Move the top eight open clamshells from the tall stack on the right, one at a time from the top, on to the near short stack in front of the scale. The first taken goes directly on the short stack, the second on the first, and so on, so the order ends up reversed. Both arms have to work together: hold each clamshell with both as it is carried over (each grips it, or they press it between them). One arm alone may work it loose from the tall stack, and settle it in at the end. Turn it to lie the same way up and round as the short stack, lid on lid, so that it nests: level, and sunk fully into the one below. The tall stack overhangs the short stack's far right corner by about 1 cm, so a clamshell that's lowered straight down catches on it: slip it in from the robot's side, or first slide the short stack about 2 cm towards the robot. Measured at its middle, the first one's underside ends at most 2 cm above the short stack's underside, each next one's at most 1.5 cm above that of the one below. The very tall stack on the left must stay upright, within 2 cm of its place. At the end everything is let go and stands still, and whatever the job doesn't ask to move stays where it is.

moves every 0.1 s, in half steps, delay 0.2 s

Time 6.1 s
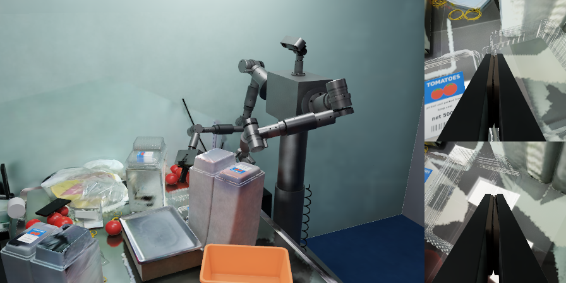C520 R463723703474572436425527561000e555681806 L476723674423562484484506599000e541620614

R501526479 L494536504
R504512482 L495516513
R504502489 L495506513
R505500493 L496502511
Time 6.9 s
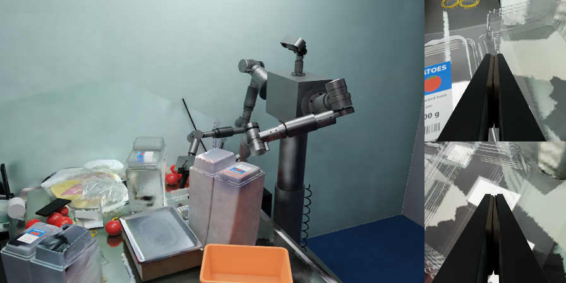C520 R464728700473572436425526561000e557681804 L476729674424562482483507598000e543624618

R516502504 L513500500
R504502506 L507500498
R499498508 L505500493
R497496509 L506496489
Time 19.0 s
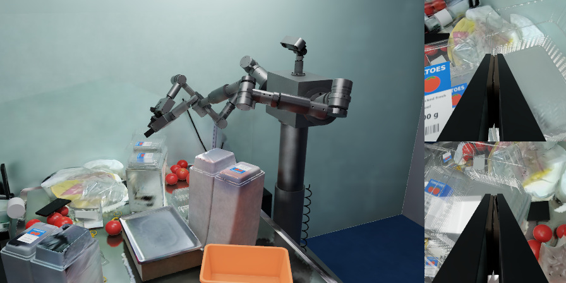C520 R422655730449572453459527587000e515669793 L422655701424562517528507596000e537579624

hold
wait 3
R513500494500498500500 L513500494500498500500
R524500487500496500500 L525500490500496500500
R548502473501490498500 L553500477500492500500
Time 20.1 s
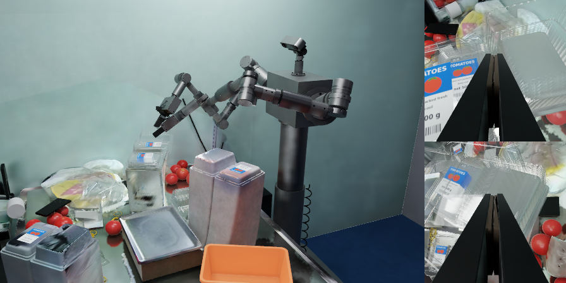C520 R436654722453572449451527583000e519670790 L439655694423563510517506598000e538571614

R610502436498480499500 L623496442499482502500
R605516438500480500500 L615510446500482500500
R600530440500480500500 L609526450500482500500
R576562453501482498500 L584560462498484499500
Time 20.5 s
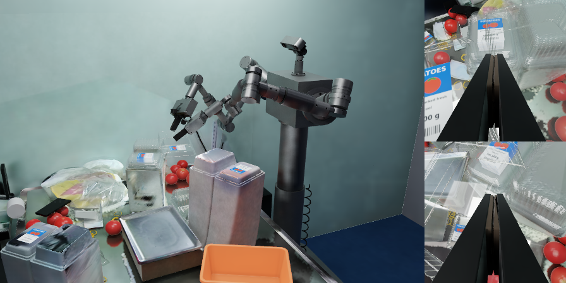C520 R458655709461572443440527575000e529674789 L465656682422563498502506600000e540568605

R555588465501484498500 L560588475498488499500
R529618479498488499500 L536620489500492500500
R510636491498492499500 L516638497500494500500
R503644497 L508646503498496499500
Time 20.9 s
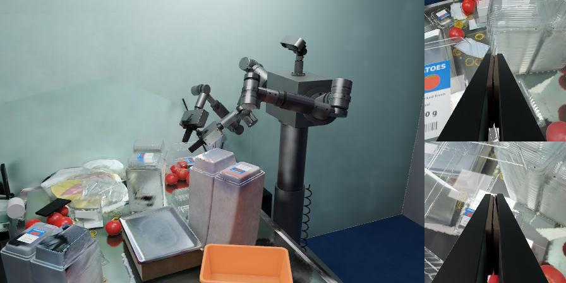C520 R469673702467572439431526568000e543678793 L479674675423563490492506599000e538578607

R503644497501496498500 L505646504500496500500
R503626499501494498500 L505628504
R501606498 L505610504499498497500
R501570498499498497500 L501574503
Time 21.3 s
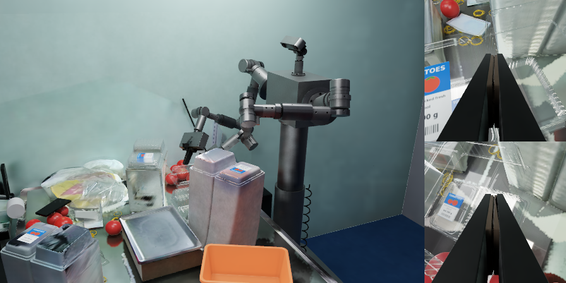C520 R469705701470572438428526565000e556681803 L479705675423562487488506599000e537597615

R503542499 L503546503
R501518498 L501520503
R503504497 L501504503
hold
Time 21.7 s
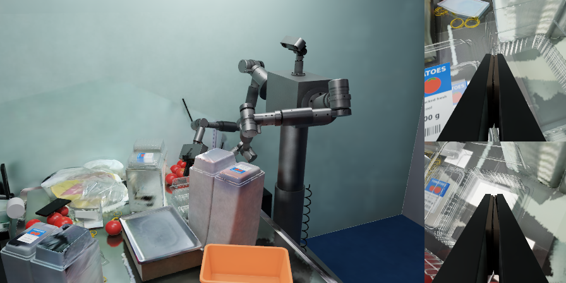C520 R469713701471573438428527564000e558681805 L479714676424563486488507599000e537605618

hold
hold
hold
hold
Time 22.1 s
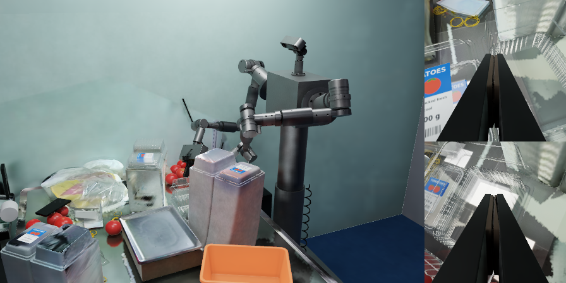C520 R469713701471573438428527564000e558681805 L479713676424563486488507599000e537605618

hold
hold
hold
hold
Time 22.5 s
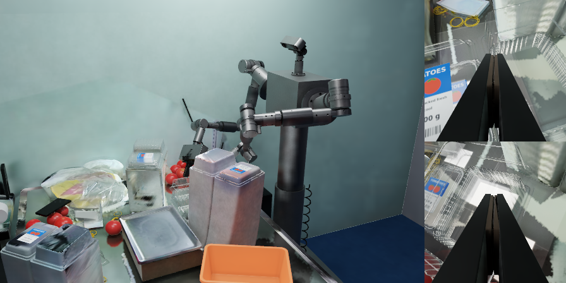C520 R469713701471573438428527564000e558681805 L479713676424563486488507599000e537605618

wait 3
R501510498 L497510501
R499520497 L496518501
R499534497 L496534501
R498546495 L496546501
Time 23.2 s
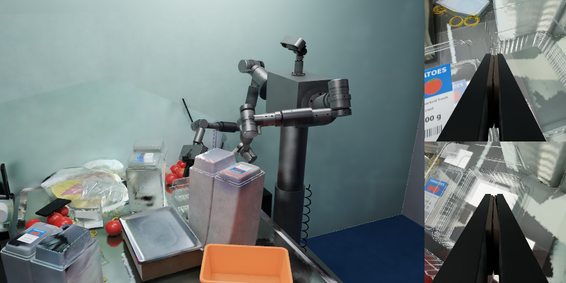C520 R468714701471572437428527564000e559681805 L479715675424563486488507599000e538607619

R499546496 L499548502
R503540499 L501542503
R503528499 L501530503
R503520499 L501520503
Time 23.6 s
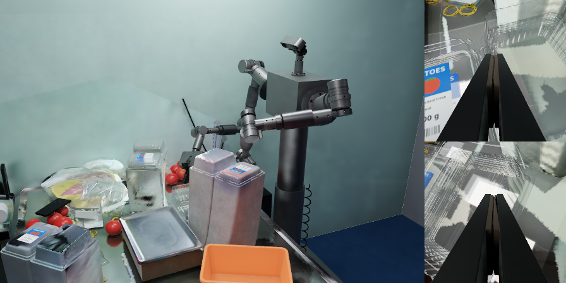C520 R468724701471572437428527564000e559681806 L478725675423563486488507599000e539612620

R501508503 L501510498
R501502504 L502502494
R497498508 L503498492
R496498511 L504496489
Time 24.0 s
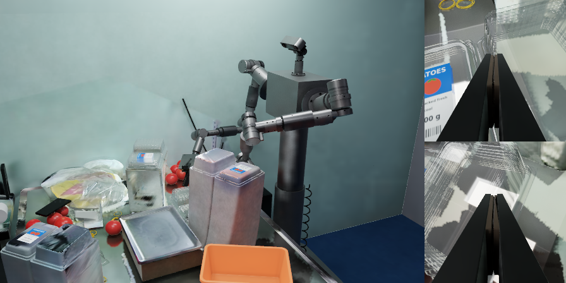C520 R468726701471572437428527564000e560681806 L478727675423563486488507599000e539614621

R496476511 L503476491
R496456511 L501454492
R487428523500506500500 L484424509501506503500
R482408538500512500500 L471404521501512503500
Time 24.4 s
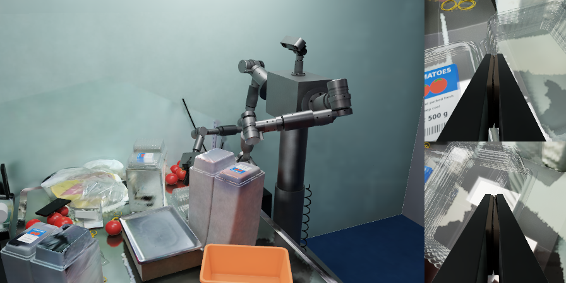C520 R468721702472572436428528563000e559681807 L480722675423563488489506599000e538610618

R476396549501518503500 L456390535499516502500
R473394556501522503500 L448388543500520500500
R473392558500522500500 L444386548502522501500
R471392558500522500500 L445386546502522501500
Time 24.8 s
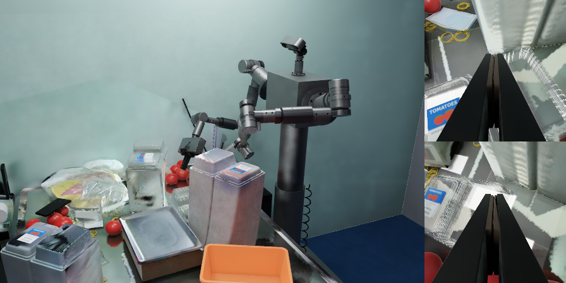C520 R464700712464572440436528572000e557681806 L472701682422563497501507600000e537596614

R470392555501522503500 L445386546501520503500
R468392554501522503500 L444386548499520502500
R451402548500520500500 L429398544500520500500
R433412544500518500500 L411406540502518501500
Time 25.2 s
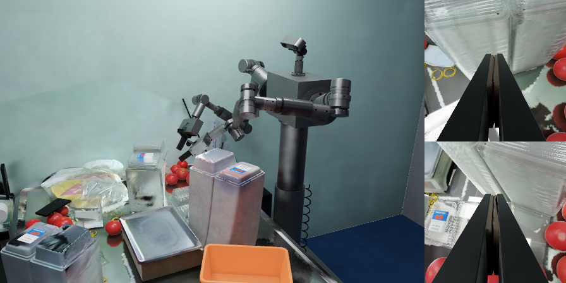C520 R458677723455572447449528581000e548680803 L461678692423563510518507598000e537581611

R407436533501514503500 L394434528502512501500
R388456521501510503500 L381456519502506501500
R395478513 L394480511
R409492505 L411496506
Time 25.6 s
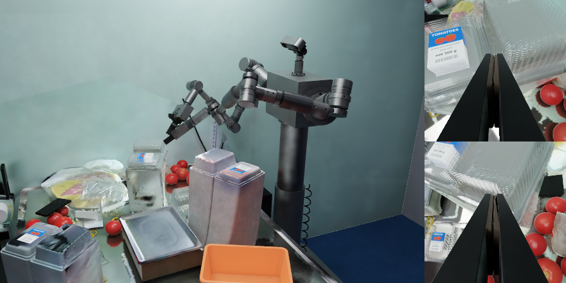C520 R440663730449572452458528586000e532676798 L439663699424562518528506596000e538574615

R437500503 L441504504
R461498501 L463502502
R483500500 L485502501
R494500500 L496502499
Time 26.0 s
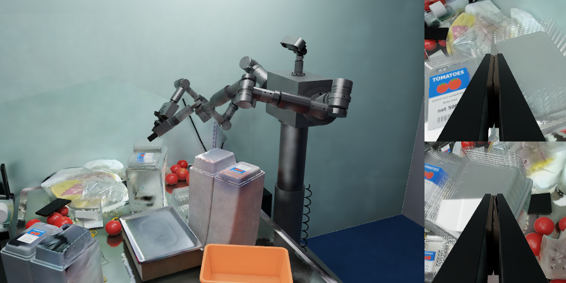C520 R426662731449572453459528587000e522672797 L425662700424562518528506596000e537577622

hold
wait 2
R497512503 L496512499
R495524502 L494524500
R492536499 L492536504
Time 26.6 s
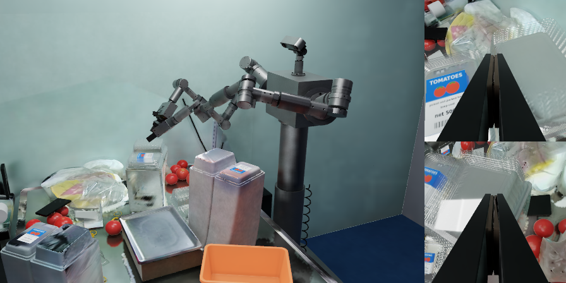C520 R425663731449572453458527587000e521672797 L424663700424562518528506596000e537579623

R491542497 L490542505
R495528492 L494532511
R499514491 L499516515
R499504491 L502504513
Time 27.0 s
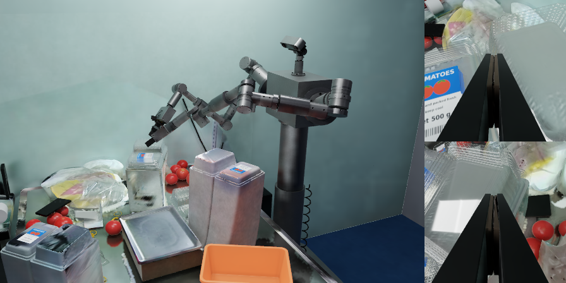C520 R423670731449572453459527587000e523673798 L423671700424563518528506596000e537584626

R499500491 L500502511
R499488496 L500488506
R501474498 L501474503
R501446498 L498444499
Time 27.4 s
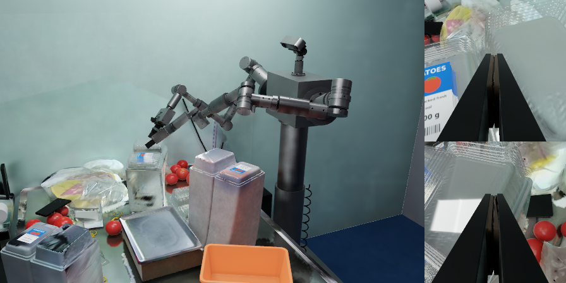C520 R422670730449572453459527587000e522673797 L422670702424563517527506596000e537584627

R498424499 L498424499
R499434497 L499434502
R499456497 L499454502
R498478499 L499478502
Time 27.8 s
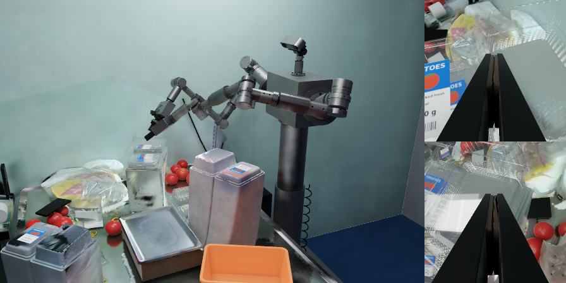C520 R422657730448572453459527587000e517670795 L422658702424562517527506596000e537578626

R500492500 L499492502
hold
hold
R511500493498498499500 L513500494
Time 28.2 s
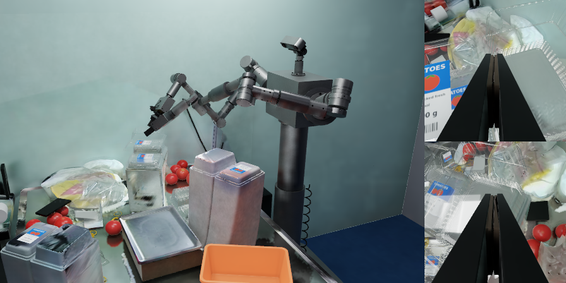C520 R422655730449572453459527587000e514668794 L422655702424562517527506596000e538576625

R521500488498496499500 L525500490500496500500
R546500474500492500500 L551498476500492500500
R567500462500488500500 L576498466500488500500
R589500449500482500500 L600496453497484501500
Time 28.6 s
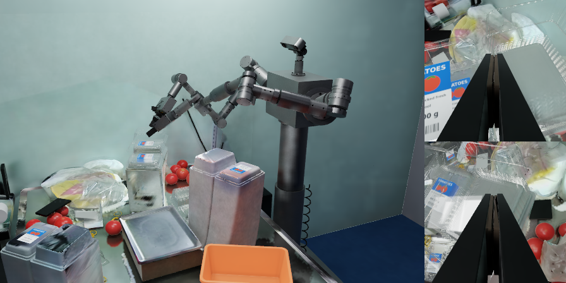C520 R427655727450572452456527586000e517670793 L428656699424563515524506597000e538573621

R602502441500480500500 L613496445497482501500
R608500437500480500500 L620496445499482502500
R608500435500480500500 L620496445499482502500
R603514437498478499500 L614508448500482500500
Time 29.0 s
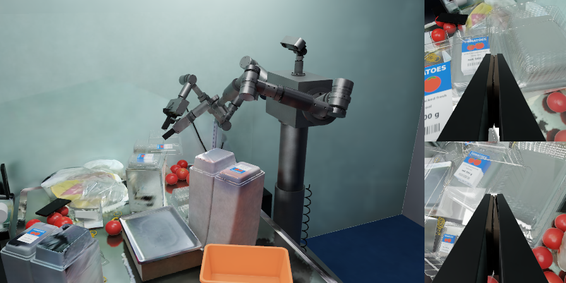C520 R447655716457572446445527579000e524673791 L452656688422563504510506599000e540566611

R600526440498478499500 L611522451500482500500
R579556452500482500500 L588556463500486500500
R558582462501486498500 L563582472500488500500
R532612475499490497500 L536612488498492499500
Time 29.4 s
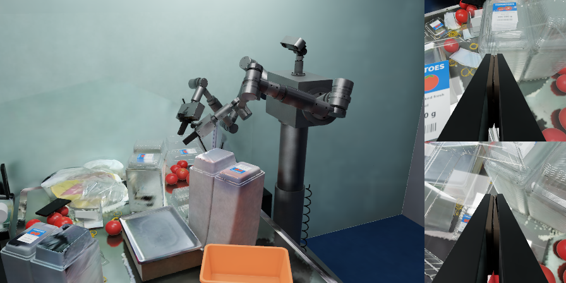C520 R466661704464572440435526571000e535676791 L474662678422563493496506600000e540568607

R513632488498492499500 L518634498498494499500
R506642496501492498500 L508644503500496500500
R503640499501494498500 L505644504500496500500
R501620498499496497500 L505626504
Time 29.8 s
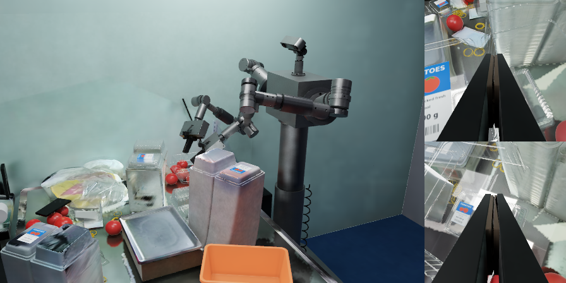C520 R469688701468572438430526566000e549680800 L479688675423562488489506599000e537583613

R501604498499496497500 L507608505501498498500
R501568498 L503572503
R503540499 L503546503
R501518496 L501520503
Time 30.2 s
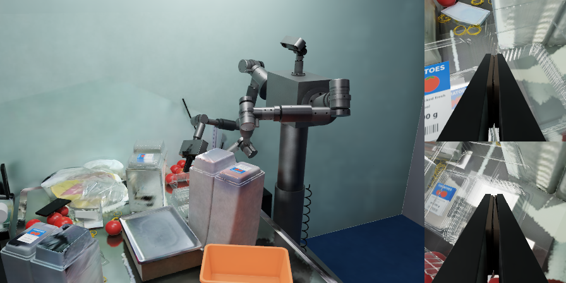C520 R469709701471573438428526564000e556681805 L480710676423563486487506599000e536599619

R503504497 L501506503
hold
hold
hold
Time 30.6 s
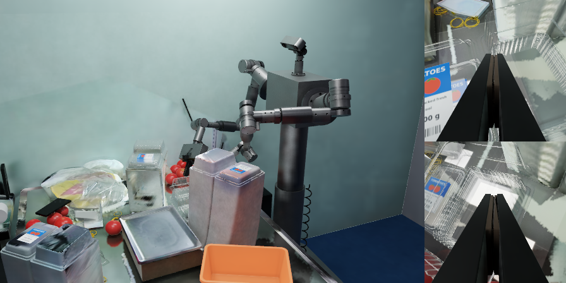C520 R469711701471572437428527564000e557681806 L480713676423563486487506599000e537603620

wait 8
R499510497 L497508503
R498518495 L496516501
R499534496 L496534501
R499546497 L496546501
R501546498 L499546502
R503540497 L501542503
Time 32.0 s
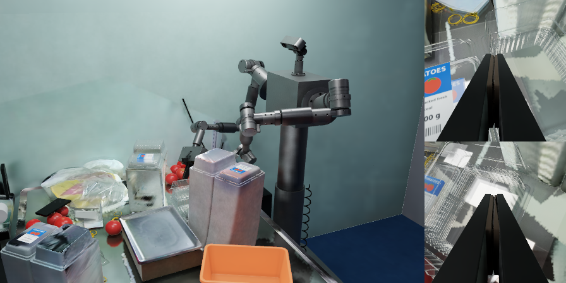C520 R468718701471572437428527564000e558681806 L479719675423563486487506599000e538606621

R503528497 L501530503
R503518499 L501520503
R499508502 L500510500
R499502504 L503502497
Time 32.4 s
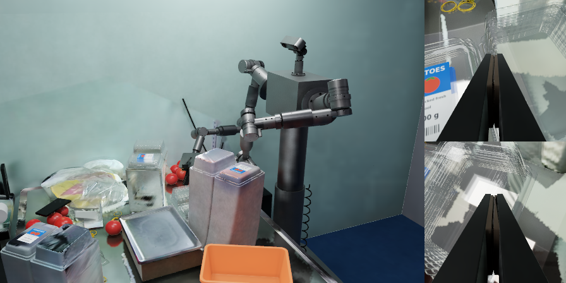C520 R468725701471572437428527564000e559681807 L479726675423563486487506599000e539611623

R497498508 L505498493
R497498509 L504496489
R496476511 L502476490
R496456511 L498456493
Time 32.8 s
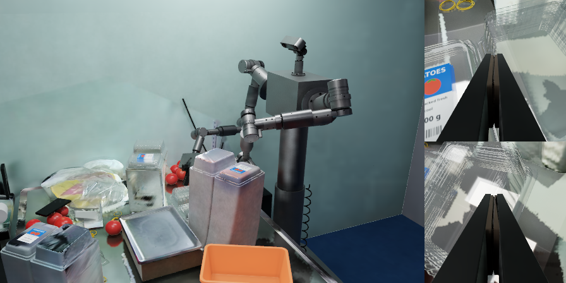C520 R468724701472572436428528563000e559681807 L480726675423563488489506599000e538610621

R487430523500506500500 L484426509499506502500
R483410536500512500500 L474406520499512502500
R476398549501518503500 L457394536500516500500
R473396556501522503500 L448392545500520500500
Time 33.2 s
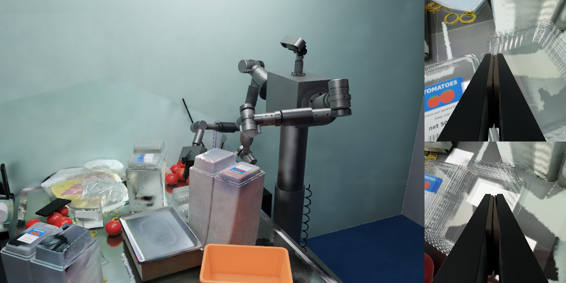C520 R467710705470572437431529566000e558681808 L477712677422562491493506600000e537601618

R472396560500522500500 L444388550501522503500
R471396558500522500500 L444388548501522503500
R470394555499522502500 L443388547502522501500
R468394554499522502500 L442388549500522500500
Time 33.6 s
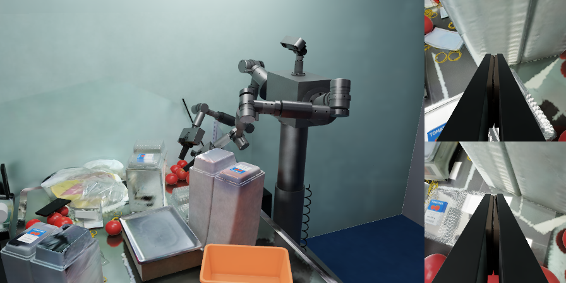C520 R461688718460572443443528577000e553681806 L466690687422562503510507599000e536586614

R448404549502520501500 L427400544499518502500
R431414543502518501500 L411410540502516501500
R406438530499514502500 L394438530502512501500
R391460520499510502500 L380458521502508501500
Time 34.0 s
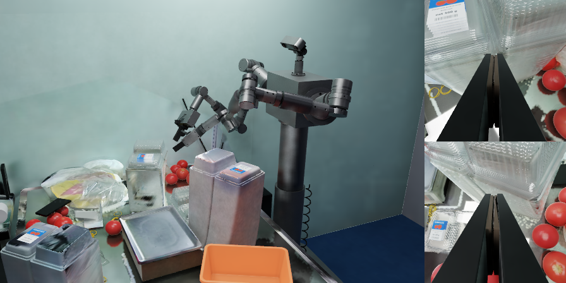C520 R448667729451572451455528585000e538678801 L448667698424563516526506596000e538574615

R396480511 L396480511
R409492505 L413496507
R437498503 L442504502
R461498501 L465504502
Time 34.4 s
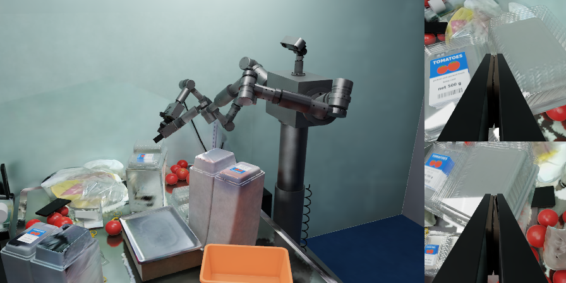C520 R430664731449572453458528587000e525674798 L429663699424562518528506596000e538574620

R483500500 L485504501
L496502501
hold
hold
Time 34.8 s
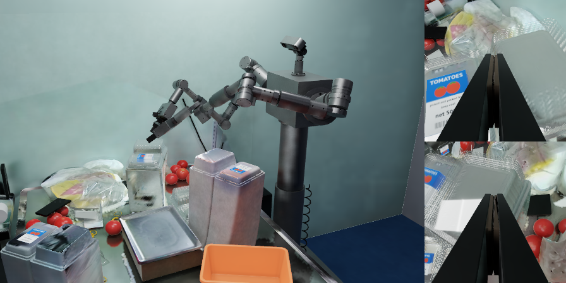C520 R425663731449572453459528587000e521672798 L425663700424562519528506596000e537577624

R498510499 L498510499
R496522501 L496522501
R494536500 L492534504
R491544497 L490542505
R495530492 L494530511
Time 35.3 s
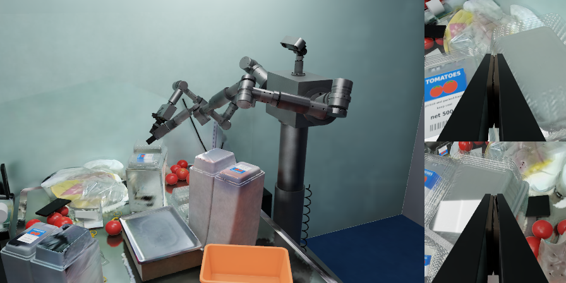C520 R423667732448571453459527587000e522673799 L423667700424562518528506596000e537580626

R500514489 L498514512
R500504489 L500504513
R499500491 L500500511
R499486496 L500488506
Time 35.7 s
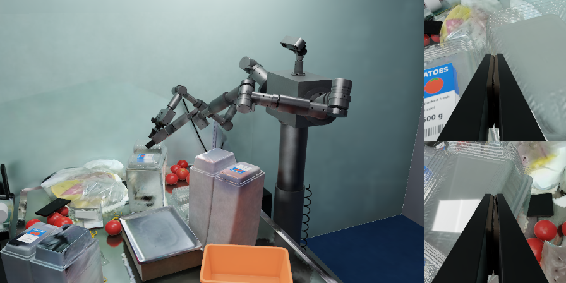C520 R423671730449572453458527587000e524674798 L423672702424563518528506596000e537583628

R501474498 L499474502
R500448500 L500446500
R500426500 L500424500
R499434497 L499434502
